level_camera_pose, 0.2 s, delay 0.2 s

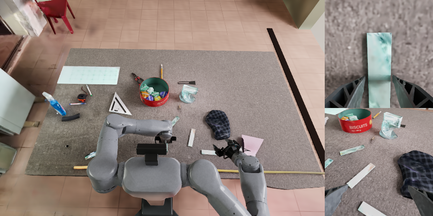R 358 1096 396, -32 59 74, 92 2 39, 82. L 32 1289 457, 0 100 1, 100 0 -1, 37. Camera 1303, 1 86 50, 100 -1 0
R590774349468559574592502539082 L508822364500600501600500499037

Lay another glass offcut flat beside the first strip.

L508821364500600501600500499035
